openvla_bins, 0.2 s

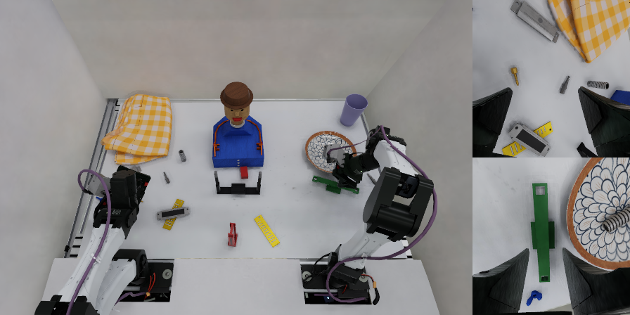R 367 75 967, -45 31 83, 33 -81 48, 47. L -342 104 922, -41 -27 87, 45 -89 -7, 96. Camera 935, -2 -53 -85

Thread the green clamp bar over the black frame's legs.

127 129 131 128 128 128 126 128 128 128 128 128 128 255
